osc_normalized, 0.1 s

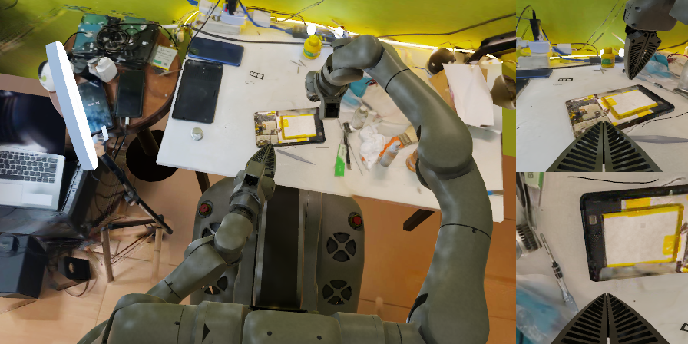R 673 -67 34, 29 10 -95, -11 99 7, 0. L 507 49 29, 90 -22 -38, -24 -97 0, 0. Camera -24 49 1215, 36 2 -93, 8 -100 1

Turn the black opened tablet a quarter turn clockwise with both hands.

[-0.006, 0.009, -0.027, 0.000, 0.000, 0.000, 1.00, -0.010, 0.019, -0.024, 0.000, 0.000, 0.000, 1.00]
